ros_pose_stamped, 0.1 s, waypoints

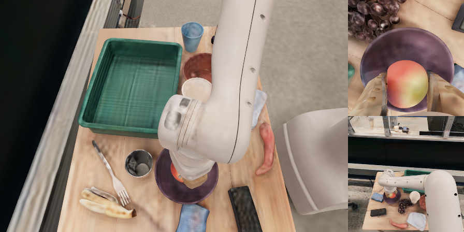R 586 76 51, 0 0 -100, -36 93 0, 61. Camera 628 215 623, -4 -46 -89, -100 9 0
pose: {position: {x: 0.5856, y: 0.0760, z: 0.0509}, orientation: {x: 0.182, y: -0.983, z: 0.001, w: 0.002}}
gripper: {position: 0.0614}

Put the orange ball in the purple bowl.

pose: {position: {x: 0.5856, y: 0.0759, z: 0.0339}, orientation: {x: 0.186, y: -0.983, z: -0.002, w: -0.001}}
gripper: {position: 0.0533}
